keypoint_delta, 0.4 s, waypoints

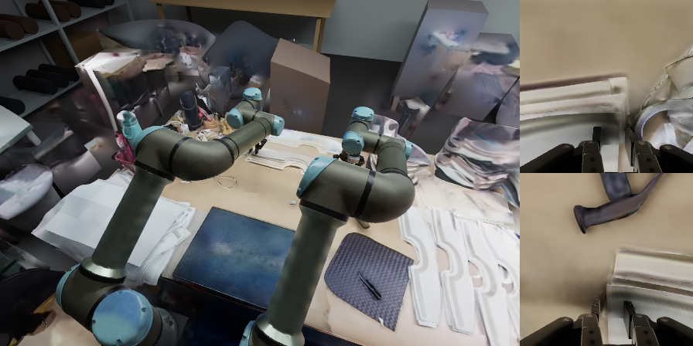R 389 841 817, 0 100 0, -98 0 18, 28. L -29 843 968, 0 100 1, -89 0 46, 28. Camera 866, 0 72 69, 100 0 0

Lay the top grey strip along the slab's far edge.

R500500500495500501504500500 L500500500504499498496499502
